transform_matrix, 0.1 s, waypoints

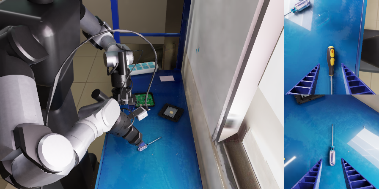R 319 -119 61, 47 33 -82, 62 -78 5, 43. L 236 29 43, 6 -43 -90, -99 -12 -1, 50. Camera 337 -682 786, -2 76 -65, 100 2 0
right matrix: 0.621 0.625 0.474 0.319 0.531 -0.780 0.332 -0.119 0.577 0.046 -0.816 0.061; gripper: 0.043
left matrix: 0.107 -0.992 0.061 0.236 -0.896 -0.123 -0.426 0.029 0.430 -0.009 -0.903 0.043; gripper: 0.050

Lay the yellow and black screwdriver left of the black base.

right matrix: 0.663 0.589 0.462 0.315 0.487 -0.808 0.332 -0.124 0.569 0.005 -0.822 0.062; gripper: 0.044
left matrix: 0.108 -0.993 0.056 0.236 -0.897 -0.122 -0.425 0.023 0.428 -0.005 -0.904 0.015
